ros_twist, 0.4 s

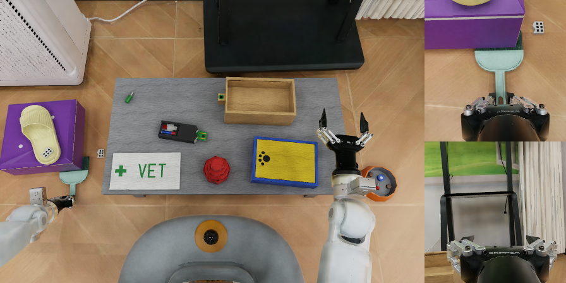R 517 -368 447, 99 -10 1, -10 -99 -5, 101. L 358 550 18, 42 4 -91, 8 -100 -1, 19. Camera 155 -4 1198, 34 0 -94, -1 -100 0

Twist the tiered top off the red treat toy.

right_twist: {linear: {x: 0.000, y: 0.000, z: 0.000}, angular: {x: 0.00, y: 0.00, z: 0.00}}
right_gripper: {position: 0.101}
left_twist: {linear: {x: 0.000, y: 0.000, z: 0.001}, angular: {x: 0.00, y: 0.00, z: 0.00}}
left_gripper: {position: 0.036}
